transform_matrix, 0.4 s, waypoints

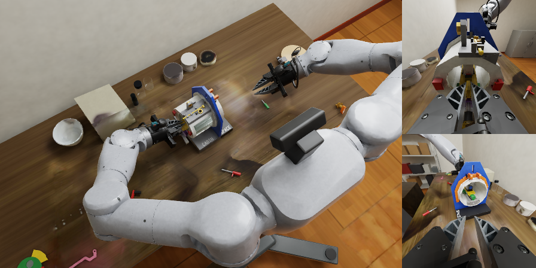R 363 -230 174, 26 85 -46, 95 -30 0, 16. L 422 65 123, 4 -92 -39, -100 -4 0, 7. Camera -34 286 1134, 35 -23 -91, -56 -83 0
right matrix: 0.136 0.955 0.265 0.363 0.438 -0.298 0.848 -0.230 0.889 0.001 -0.459 0.174; gripper: 0.016
left matrix: 0.019 -0.999 0.036 0.422 -0.390 -0.041 -0.920 0.065 0.921 0.003 -0.391 0.123; gripper: 0.007

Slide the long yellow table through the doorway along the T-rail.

right matrix: 0.133 0.955 0.266 0.363 0.439 -0.297 0.848 -0.229 0.889 0.004 -0.459 0.174; gripper: 0.017
left matrix: 0.014 -0.999 0.038 0.422 -0.392 -0.040 -0.919 0.055 0.920 -0.002 -0.392 0.124; gripper: 0.000
